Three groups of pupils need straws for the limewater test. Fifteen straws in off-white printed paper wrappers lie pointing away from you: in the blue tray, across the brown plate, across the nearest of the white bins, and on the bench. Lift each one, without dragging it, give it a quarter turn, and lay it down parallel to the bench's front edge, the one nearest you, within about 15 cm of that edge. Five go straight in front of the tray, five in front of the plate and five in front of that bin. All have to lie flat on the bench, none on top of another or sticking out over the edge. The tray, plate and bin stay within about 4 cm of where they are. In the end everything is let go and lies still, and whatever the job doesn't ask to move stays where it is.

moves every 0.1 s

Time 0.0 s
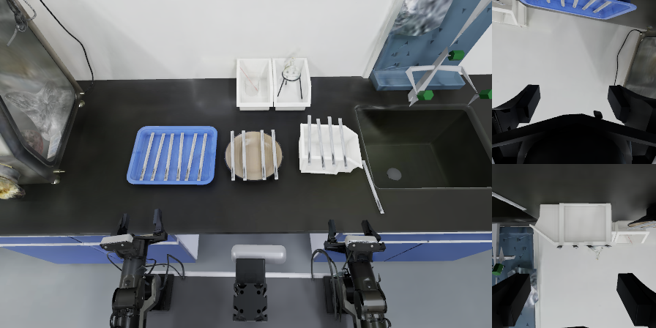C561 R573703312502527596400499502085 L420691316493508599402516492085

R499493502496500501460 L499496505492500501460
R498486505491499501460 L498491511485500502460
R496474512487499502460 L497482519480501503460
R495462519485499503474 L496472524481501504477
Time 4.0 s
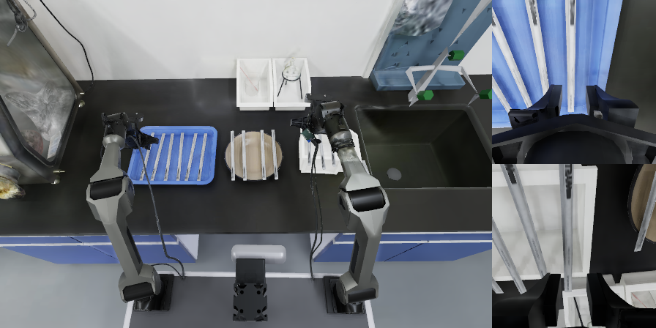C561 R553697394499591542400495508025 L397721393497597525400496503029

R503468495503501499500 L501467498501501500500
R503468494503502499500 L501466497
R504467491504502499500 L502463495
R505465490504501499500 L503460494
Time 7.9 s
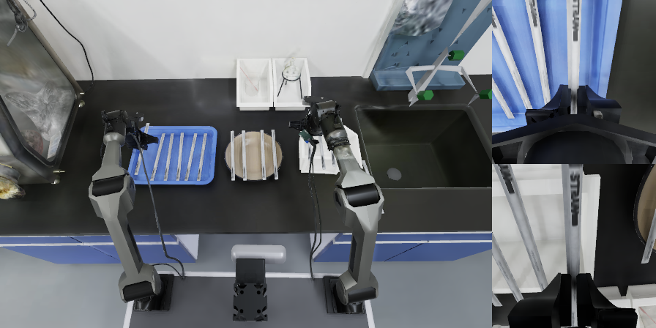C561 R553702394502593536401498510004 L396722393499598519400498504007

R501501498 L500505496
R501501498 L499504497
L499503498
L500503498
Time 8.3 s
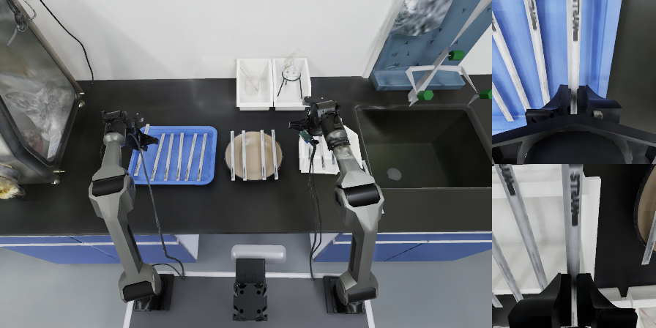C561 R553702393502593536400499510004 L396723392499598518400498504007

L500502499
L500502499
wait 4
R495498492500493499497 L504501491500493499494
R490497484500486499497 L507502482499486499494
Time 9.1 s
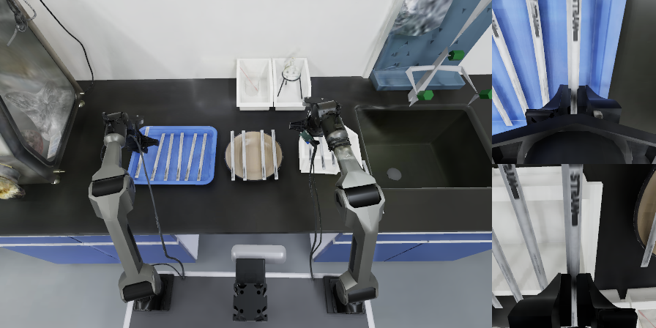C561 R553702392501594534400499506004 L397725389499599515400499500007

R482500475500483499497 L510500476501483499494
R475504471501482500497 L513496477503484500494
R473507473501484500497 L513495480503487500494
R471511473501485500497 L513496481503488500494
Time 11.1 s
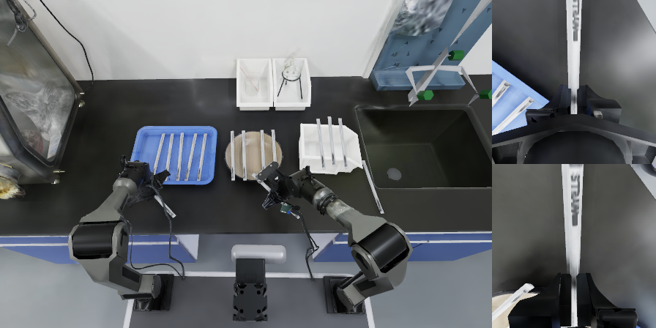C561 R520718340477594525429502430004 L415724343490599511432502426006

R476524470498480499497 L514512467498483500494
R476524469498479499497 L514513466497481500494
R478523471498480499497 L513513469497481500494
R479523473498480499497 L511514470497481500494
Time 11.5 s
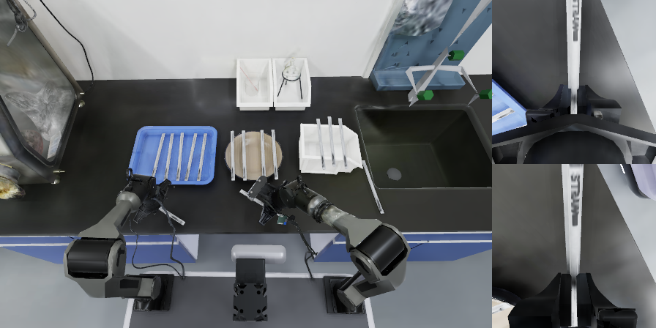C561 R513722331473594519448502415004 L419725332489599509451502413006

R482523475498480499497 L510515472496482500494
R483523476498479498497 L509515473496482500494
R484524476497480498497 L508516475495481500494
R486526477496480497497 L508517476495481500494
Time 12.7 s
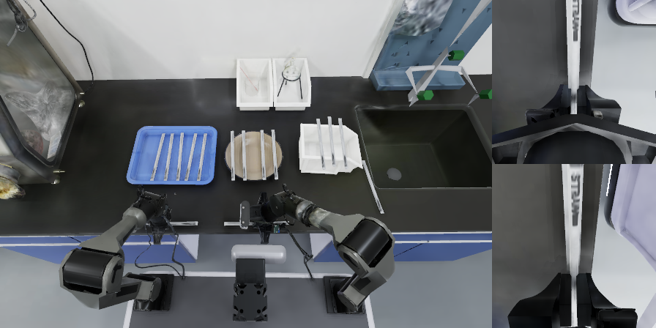C561 R505731320467594504502505400004 L425731320490599505501506400006

R500522494495500498497 L499520491493500502494
R500523494495501498497 L499521491493501502494
R500522493495501498497 L498519491492501502494
R502520492495501497497 L498516491493501502494
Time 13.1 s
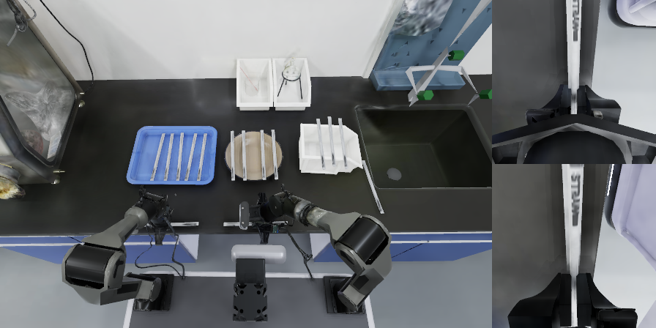C561 R504732320467594504502505400004 L425734320490599505503505400006

R502518492494501497497 L498513491493502502494
R502517492494501497497 L498512491493502502494
R502517492494501497497 L498512491493502502494
R502516492495502497497 L498512491493502502494
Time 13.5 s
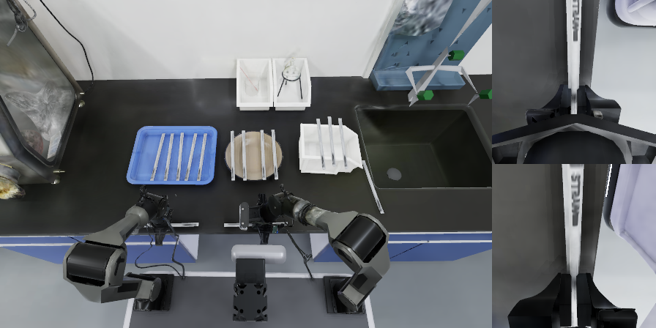C561 R504734320468595502502503400004 L425735319489599503502504400006

R502512493496501498497 L498510492494502502494
R501507495497501499497 L499506495496501501494
R500504497 L499503497
R500502498 L500501498
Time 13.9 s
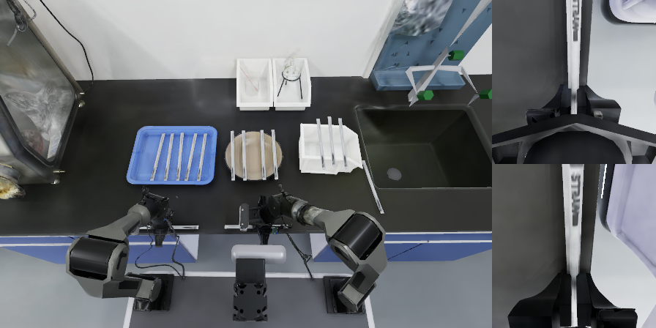C561 R504736319469595500501501400004 L425737318488599500501500400006

R500502498 L500501498
R501501498 L500501498
R501501499 L500501498
L500501498
L500501498
L500501498
L500501498
R501500499500500499514 L500500498499500500514
R501499499500500499511 L500499498499500500508
R501490500500503500506 L499490499499503500505
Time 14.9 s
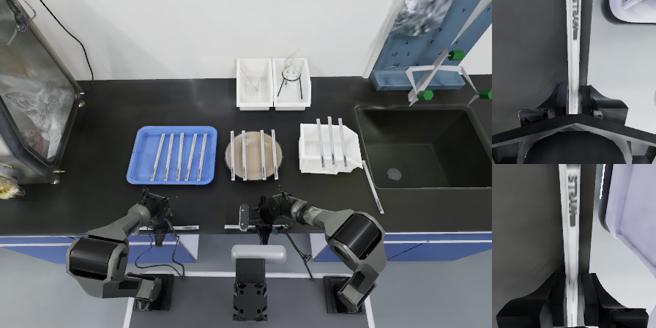C561 R505737319469595500500500400014 L425737318488599500501500400015

R500480502500505501500 L499481500499507501500
R502468511501511501500 L495473516500512501500
R502458520501515502500 L492468531500517501500
R503459531502518502514 L490471540501518501513
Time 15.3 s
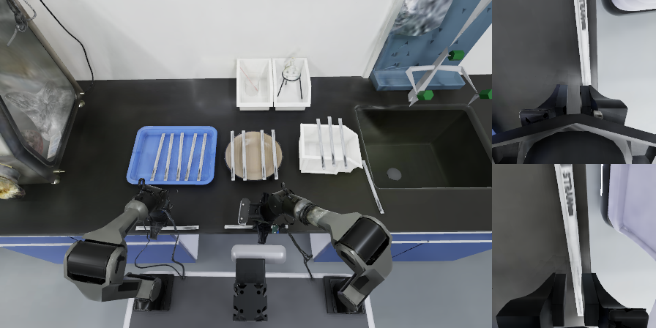C561 R505731320469595502490499400014 L424730323487599502489500401014

R505465538502518502514 L488477540500518501513
R506473533502515502506 L490484531499513501507
R506476535502514502500 L490485531500513500500
R506477537502515502500 L489484534500514500500
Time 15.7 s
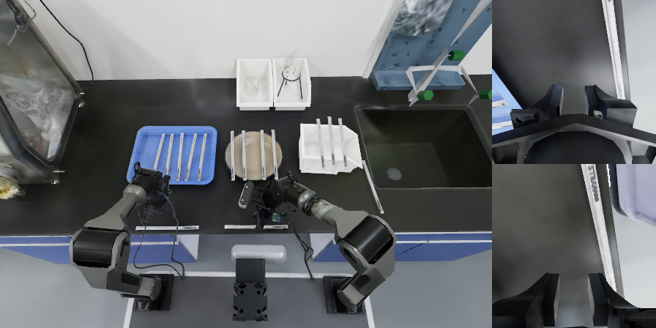C561 R507723330469595507471498404028 L421725337487599504468499405027

R505480534502513501500 L490485532501513500500
R506481536503514501500 L490484534501513501500
R506481538503515501500 L489483536502514501500
R506481535503514502500 L490483533502512500500
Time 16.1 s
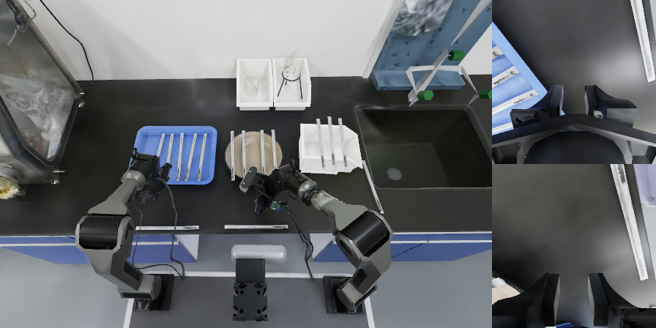C561 R508720339471595511458498409028 L418723347487599505455498411027

R506480539503515502500 L489482534503514500500
R507479543503516502500 L489480537503515500500
R506480536503513502500 L491481529503512500500
R506480537503515502500 L491481530503514500500
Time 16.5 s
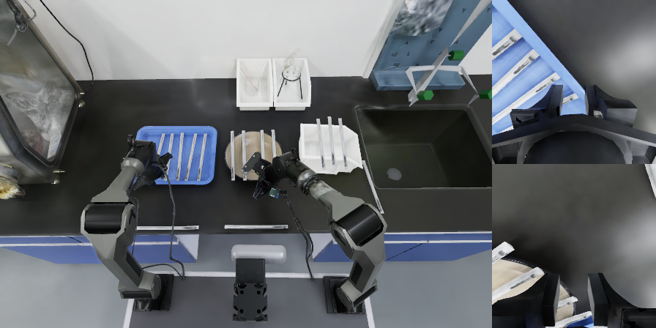C561 R509718349473595516444497417028 L416721358488599507440498420027

R506478540503517502500 L490480533504516501500
R506477544504520502500 L489478537504519501500
R507476544504521502500 L489477538505520501500
R507476541505521502500 L490477535505520500500
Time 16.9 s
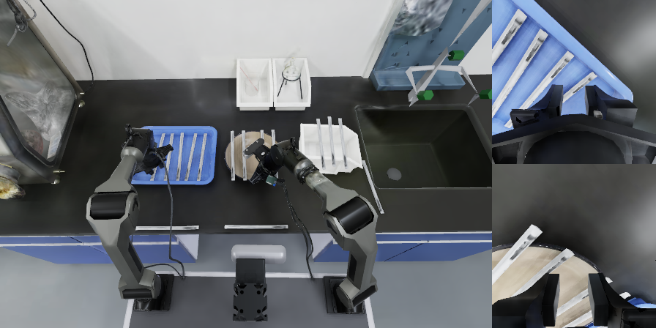C561 R510716361477595520427496431028 L413720370489599508423497436027

R507476540505521502500 L490477533505520500500
R506476538505522502500 L491477531506520501500
R506476536505522502500 L491476530506520501500
R506476534506522502500 L492476528506520501500
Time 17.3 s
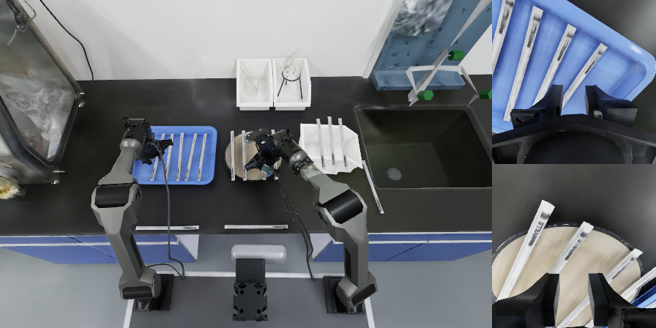C561 R510715371482595524413496450028 L411720379491599510410497456027

R506475533506521502500 L492476527507521500500
R506474531506521502500 L492477525508521500500
R506474529507520502500 L493477523508519501500
R506474522507515502500 L495475518508513501500
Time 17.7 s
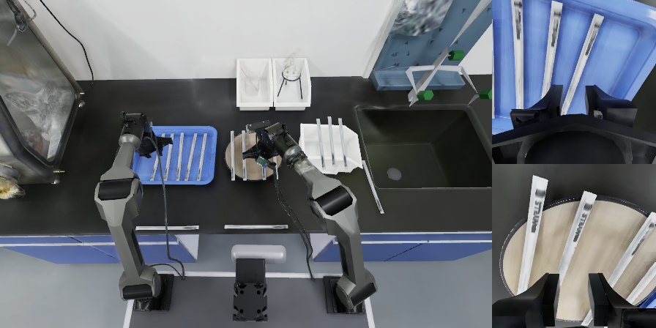C561 R510716378488596526405496470028 L409722385494599511403497478027

R505474520507514502500 L496475516509512500500
R505474519508513502500 L496475515509511500500
R505473519508512501500 L496475515510512500500
R504472516508509501500 L496473513510508500500
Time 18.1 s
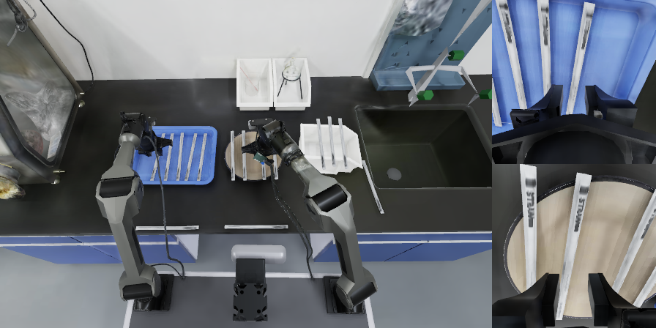C561 R511716382492596527401496484028 L409723387496599511400497492027

R503473515508509501500 L497474513509509500500
R503474515508511501500 L497475514509510500500
R503475516508513501500 L497477515508512500500
R504474514508509501500 L497475512508508499500
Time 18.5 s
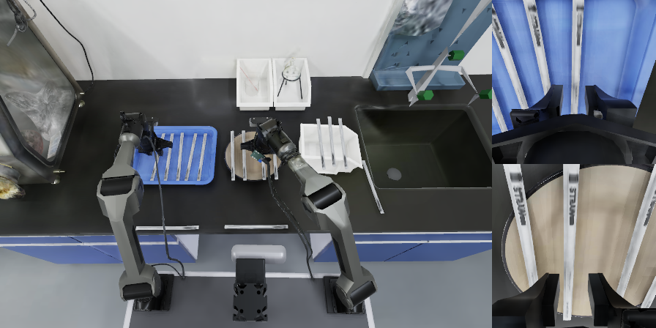C561 R511718384495596528400496496028 L409726389498599511400497504027

R504472512508505501500 L497472510508504499500
R504470510508502501500 L498469508509501499500
R504469510509501501500 L498468508509499499500
R504469509509501500500 L499468508509499499500
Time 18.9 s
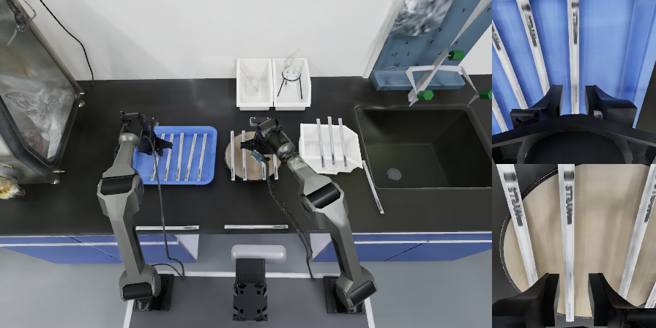C561 R511718384496596528400496498028 L408726389499599511400498507027

R504469509509501500500 L499468507508499499500
R503471508508500501500 L499471507508499500500
R501478506506500501500 L499479505506499500500
R500487503503500501500 L500489503503500500500
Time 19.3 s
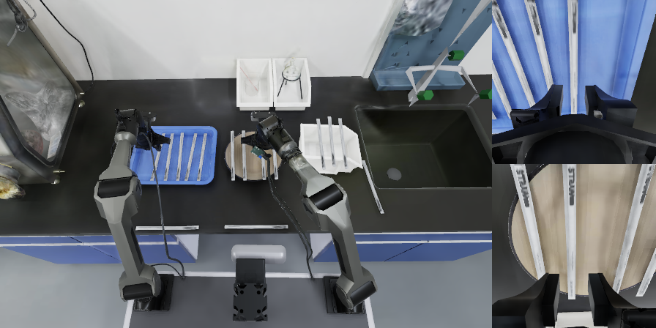C561 R511711386496594534400496499028 L408719391499599517400498506027

R500496502 L500497502
hold
hold
R501502500
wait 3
R500512500498500499500 L500513501498500500500
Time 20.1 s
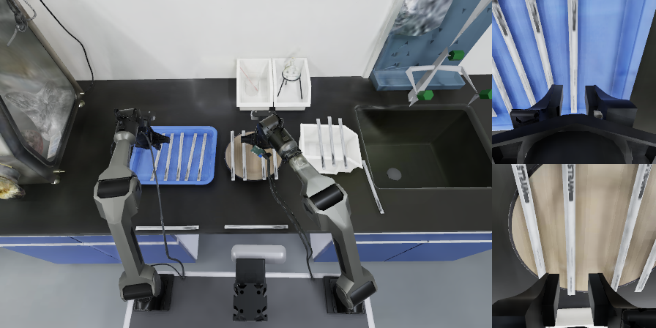C561 R511710387496594535400496499028 L408718391499598518400498506027

R500522500497500498500 L499525501497500499500
R500529500496500498500 L499534501495500499500
R500533501495500497500 L499538501495500499500
R500533501496500498500 L499536500495499500500
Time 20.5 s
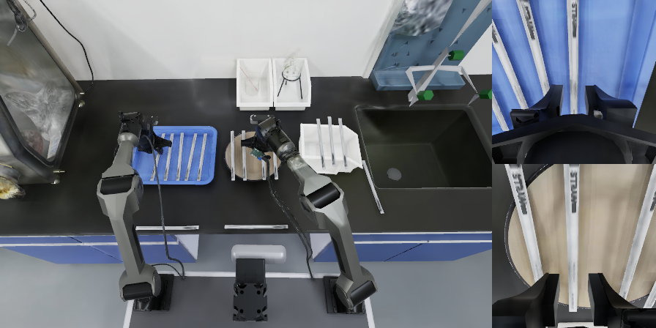C561 R512718386498595530400499499028 L408727391500599513400499506027

R499530502496500498500 L499533500495499500500
R499524502 L499527500497500500500
R499521502 L499523500
R499516502500500500472 L499516501500499500473
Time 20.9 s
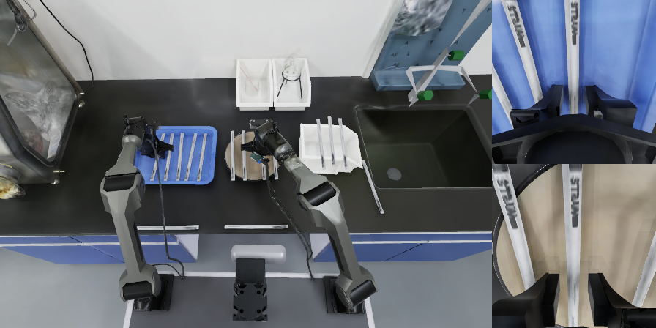C561 R512725386500596528400500499020 L408735391500599510400500506020

R499514501500500500472 L500514499499500500473
R500511500500500500488 L500510498499500500487
R500510500499500500495 L500510497498500500494
R500497500 L500495497499500500494
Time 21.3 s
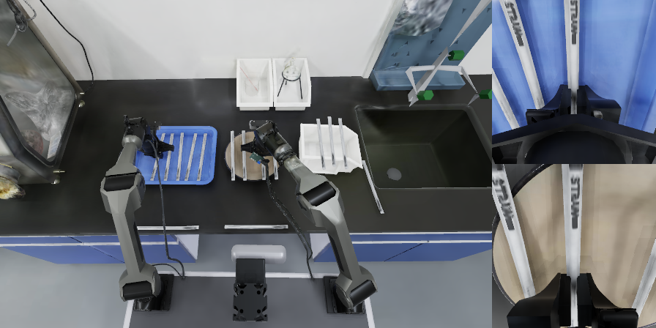C561 R511725387499596528400500498005 L408735392500599511400500506006

R501485499500500500500 L500479496499500500494
R501476499502500501496 L500466496502500501494
R501471498504500502496 L500455497506500501494
R501477498504500502496 L499466498505500501494
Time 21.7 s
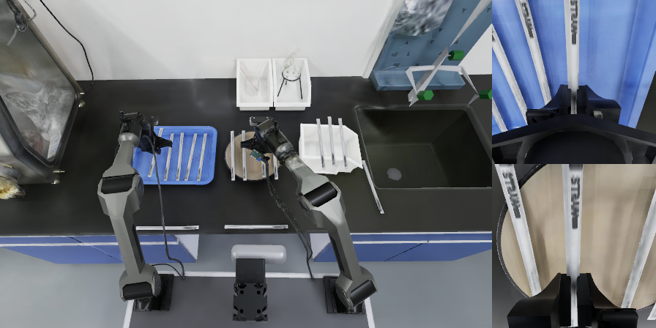C561 R511719387498595531400498499005 L408725392500599515400499506006

R501486498 L499484497
R501497498 L500498495
R501502499 L500502495
L500502496
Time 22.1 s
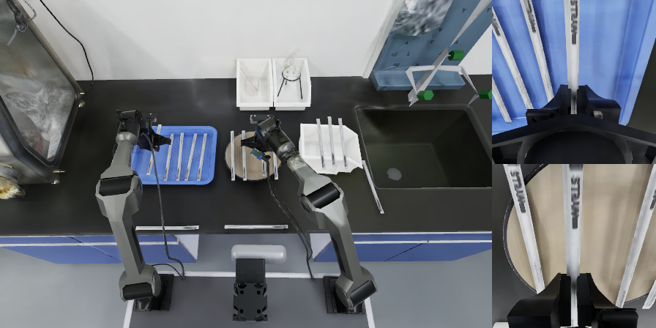C561 R512717386498595531400498499005 L408723392500599517400499506006

L500502496
L500501497
R499498501 L499500498
R499498501 L499500499
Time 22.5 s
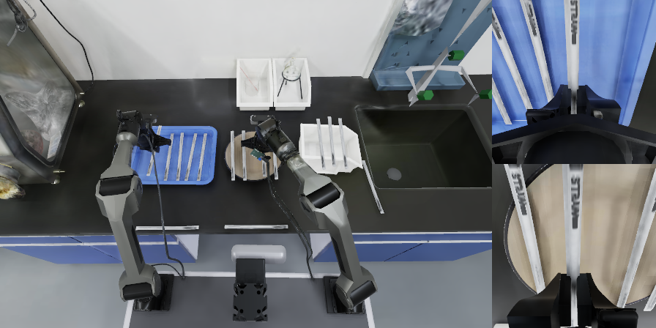C561 R512717386498595531400498499005 L408723391500599515400499506006

hold
hold
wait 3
R498500490500492500496 L503500490500507501494
R497501480499485499496 L506501481499514501494
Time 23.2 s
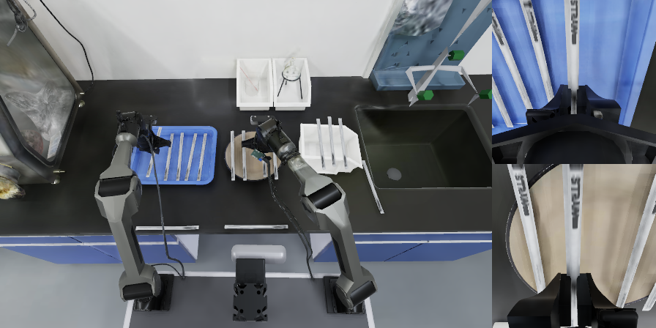C561 R512717385497595532400499495005 L408723388500599514400499509006

R494501468499480499496 L509502472500519501494
R490501461499479500496 L511502467501520501494
R490501468499484501496 L510503475502515500494
R488502466499484501496 L511504474502514500494
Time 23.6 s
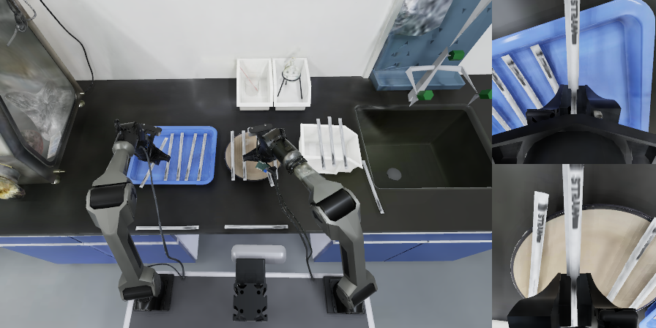C561 R512715374492595531403500474005 L411723377502599513405498530006

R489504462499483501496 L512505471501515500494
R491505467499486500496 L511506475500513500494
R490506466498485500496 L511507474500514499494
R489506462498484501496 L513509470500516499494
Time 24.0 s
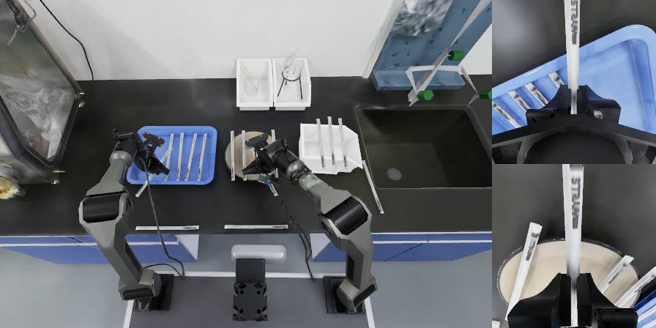C561 R510714363488595529410502457005 L413722366503599512411498545006

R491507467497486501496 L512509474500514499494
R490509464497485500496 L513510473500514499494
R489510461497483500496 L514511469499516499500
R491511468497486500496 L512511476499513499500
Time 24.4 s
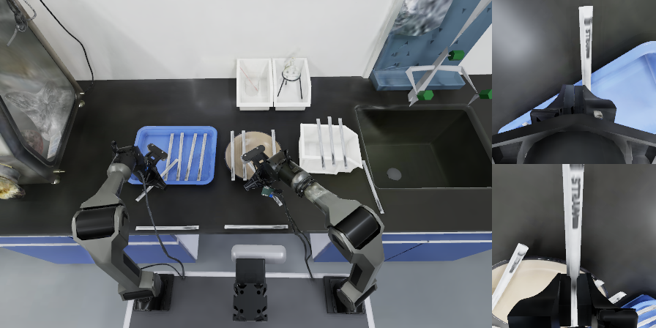C561 R509714352483595527419502442005 L416723355505599512420497560000

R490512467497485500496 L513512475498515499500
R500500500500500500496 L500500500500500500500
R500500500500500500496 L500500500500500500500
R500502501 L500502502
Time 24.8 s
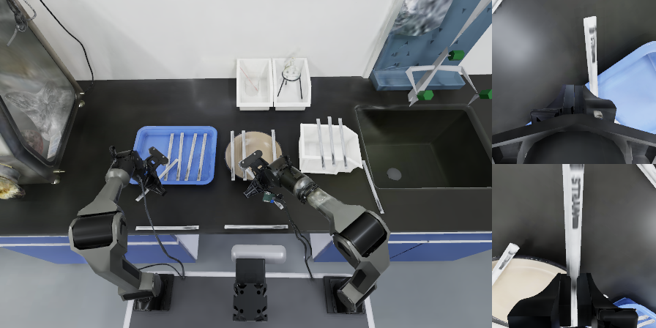C561 R508712348481594528423503436005 L417721352505599514424495564000

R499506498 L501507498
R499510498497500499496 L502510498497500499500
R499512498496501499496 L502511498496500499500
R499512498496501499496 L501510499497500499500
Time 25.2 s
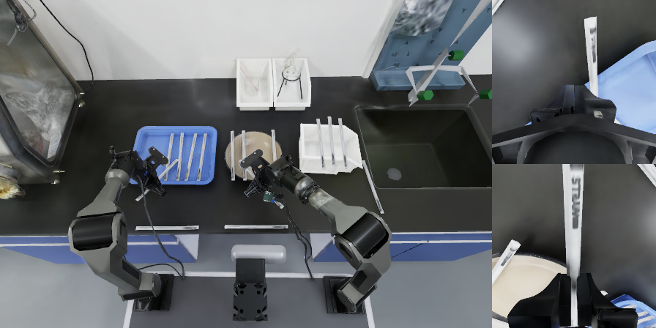C561 R508711349480594529423504436005 L417721352505599514424495564000

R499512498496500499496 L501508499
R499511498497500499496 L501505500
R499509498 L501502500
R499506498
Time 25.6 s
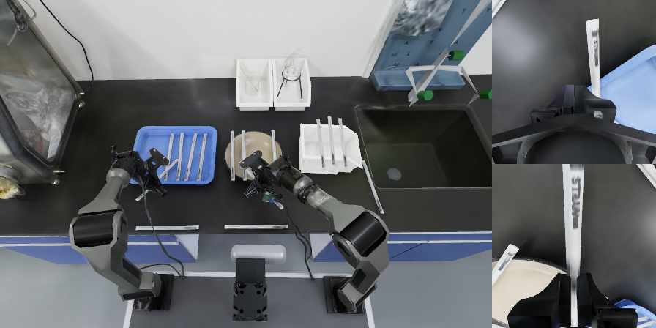C561 R508713348481594527423504436005 L417722352506599512424497565000

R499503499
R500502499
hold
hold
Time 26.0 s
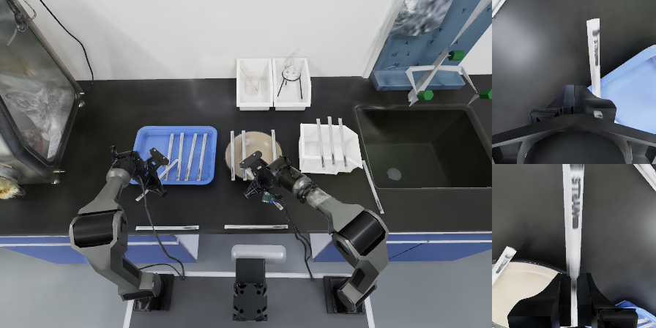C561 R508714348481595526423503436005 L417722352506599512424497565000

hold
R499504492499494499496 L498499500499499500528
R497509484499488499496 L496498499498498501528
R495513479499483499496 L495498498497497501518
R493514478500481500496 L493497499496496501500
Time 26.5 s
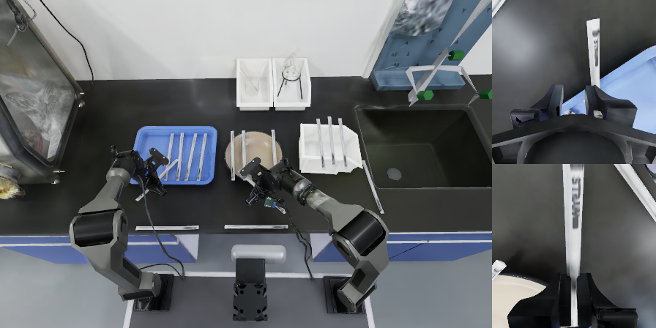C561 R509718343481596521432502427005 L417723352506599511423498563027

R492512480501480500496 L492497498496496501500
R492513481501480500496 L491497497496496501500
R492514481500480500496 L491497497496496502500
R492515480500480500496 L491497497496496502500
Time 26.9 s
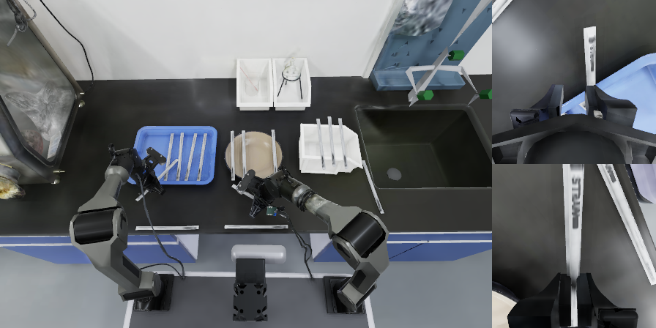C561 R507724337478596515450502413005 L414722351505600508420499561027

R493516480500480500496 L491497497496496502500
R493517480499480500496 L491497497495496502500
R493517481499480500496 L491497496495496502500
R494518481498481499496 L491497496495496502500
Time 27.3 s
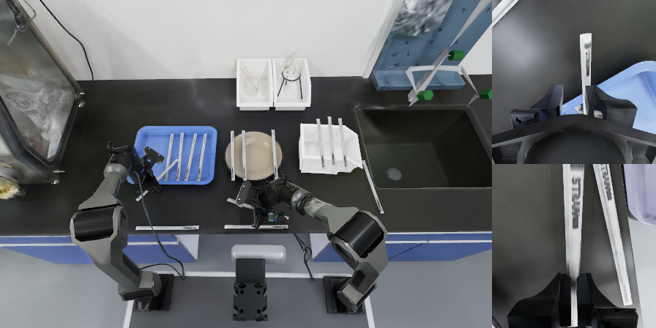C561 R506729331475596509471502404005 L412722351503600504418500558027

R495518482498481499496 L490498496495496502500
R496517483498482498496 L490498496496496502500
R497513487498487499496 L493497496497497501500
R497512490498489499496 L493497496497497501500
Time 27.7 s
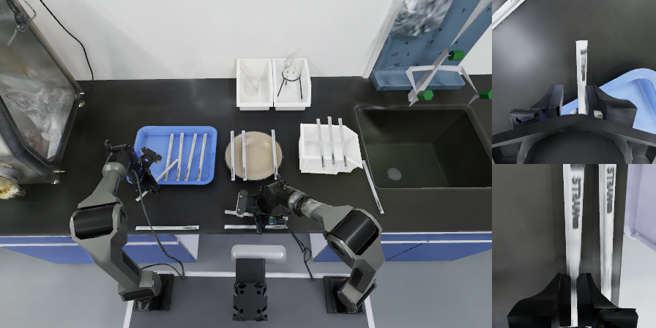C561 R505732328475597505489502401005 L410722351503600502416501555027

R498512491497490499496 L494497496496497502500
R498512491497490499496 L494498496496497502500
R499509493497492499496 L495497496497498502500
R499509494497496499496 L494498496497498501500
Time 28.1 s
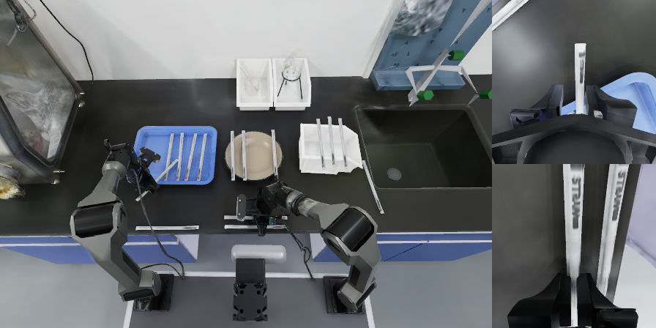C561 R505736326475597501500501400005 L409722351502600500415502553027

R499509495 L494498496497498501500
R499510496 L493499496496498502500
R499508496 L495498496496498502500
R500506495 L496498496497498502500
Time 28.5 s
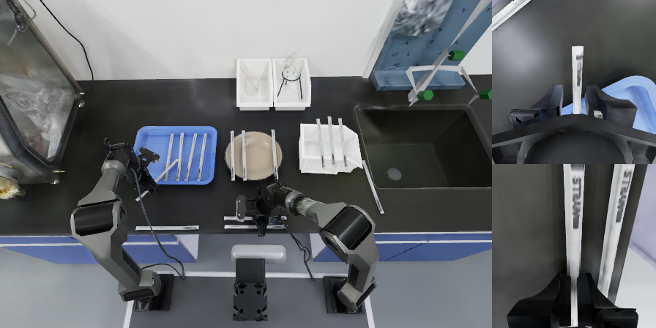C561 R504737327475597501501501400005 L408723351502600498414503552027

R500506495 L497497496
R501507495 L497497496
R501507495 L497497496
R501506495 L497497496
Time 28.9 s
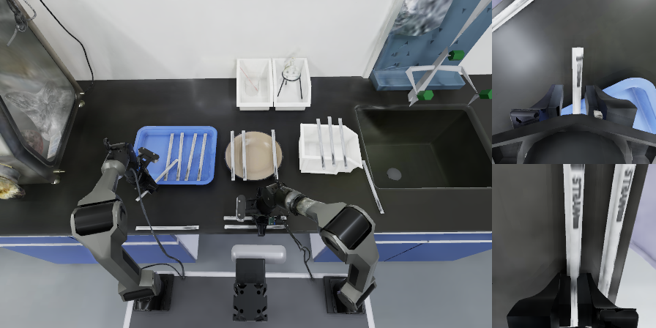C561 R504737327475597501501501400005 L408723350501600497414503551027

R501506495 L498497497
R501506494 L499497499
R501507494 L499498499
R501507494
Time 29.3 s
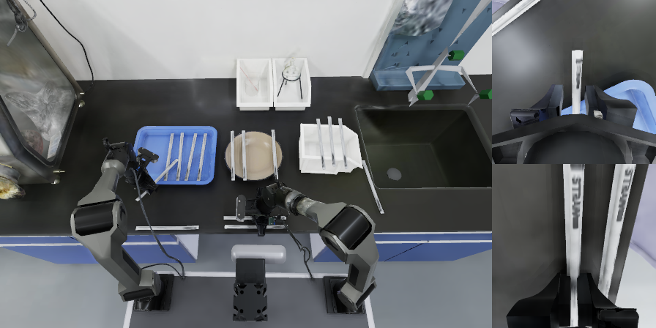C561 R504737327474597501501501400005 L407722350500600496414502550027

R501506495
R501506495
R502505495498500499514
R502504495498500499509
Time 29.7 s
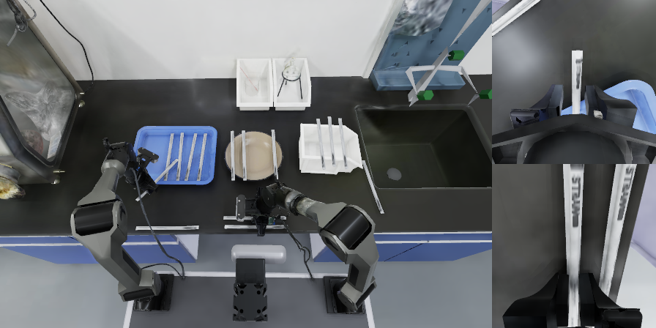C561 R504737327474597501500501400012 L407722350500600496414502550027

R502495495498503499505
R503486494497506500500
R501474503498513501500
R499462513500517502500
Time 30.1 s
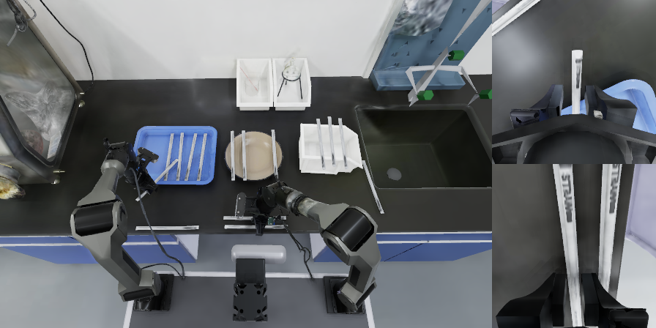C561 R503734327473596502491500400014 L407722350500600496414502550027

R496459527501520503514
R495461538502521503514
R496467542502521503506
R496472543501521503500
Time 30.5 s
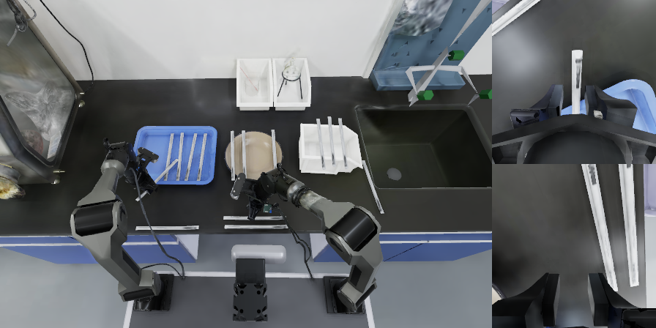C561 R501724338471595510469501405028 L407722350500600496414502550027

R499481532500516501500
R498482532501516501500
R497481536502517502500
R498482530502514502500
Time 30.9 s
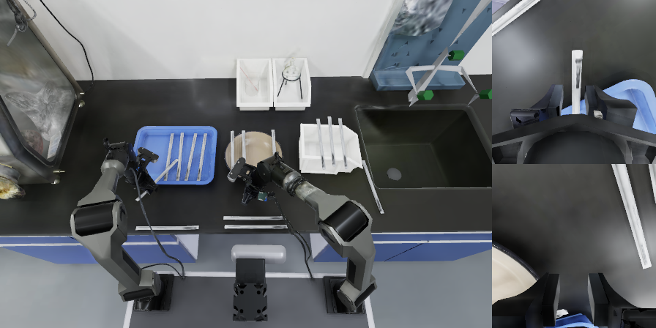C561 R499721349473595515452500412028 L407722350500600496414502550027

R499480532502515503500
R498479535503518503500
R497477540503521503500
R497476540504522504500
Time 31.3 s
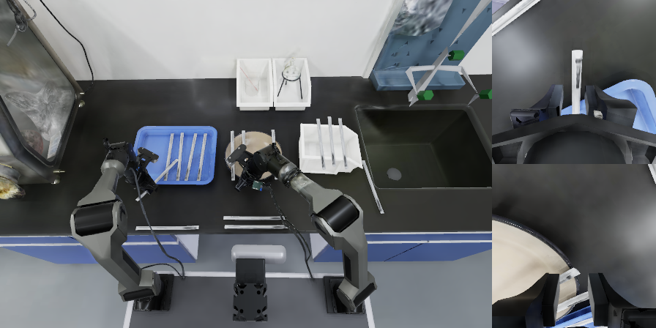C561 R497719358474595519439499421028 L407722350500600496414502550027

R498477538504523504500
R499477536504523504500
R500477534505523504500
R500476533505523504500
